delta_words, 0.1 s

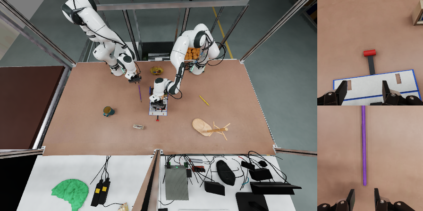R -279 951 633, 0 100 0, -98 0 -20, 35. L -19 939 276, -3 89 -45, -98 6 19, 59. Camera 1039, -2 94 33, 100 2 0

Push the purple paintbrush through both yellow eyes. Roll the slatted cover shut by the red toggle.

R open 1 L left 11 down 10 near 28 tipnear 2 ccw 5 tipleft 2 open 1
